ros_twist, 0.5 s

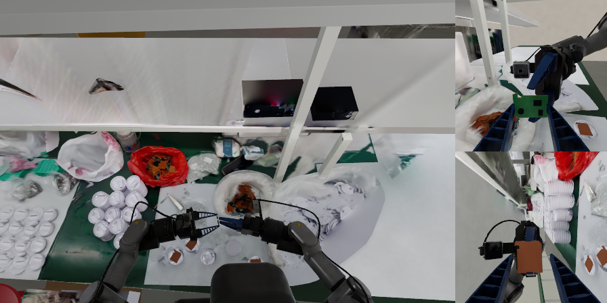R 360 28 200, 26 97 0, 0 0 -100, 49. L 362 56 201, 17 -99 0, -99 -17 0, 40. Camera 72 7 1299, 47 0 -88, -3 -100 -1

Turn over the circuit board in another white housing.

right_twist: {linear: {x: -0.001, y: 0.012, z: 0.001}, angular: {x: 0.00, y: 0.00, z: 0.00}}
right_gripper: {position: 0.046}
left_twist: {linear: {x: 0.000, y: 0.000, z: 0.000}, angular: {x: 0.00, y: 0.00, z: 0.00}}
left_gripper: {position: 0.029}
